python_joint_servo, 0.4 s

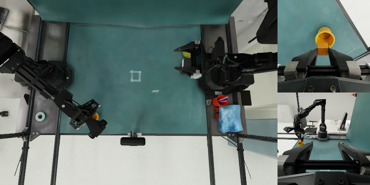R joints -1 -55 68 -1 -14 1, 1 -179 306, 2 100 2, 100 -2 2, 66. L joints -42 1 26 0 64 -1, -214 228 105, 2 4 -100, -75 66 1, 24. Camera -257 -21 941, 18 0 -98, 0 -100 0
right.servo_j([-0.019, -0.955, 1.186, -0.020, -0.250, 0.010])
right.gripper.move(0.066)
left.servo_j([-0.741, 0.020, 0.460, -0.004, 1.121, -0.015])
left.gripper.move(0.024)

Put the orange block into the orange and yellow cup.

left.servo_j([-0.752, 0.025, 0.444, -0.004, 1.119, -0.016])
left.gripper.move(0.012)
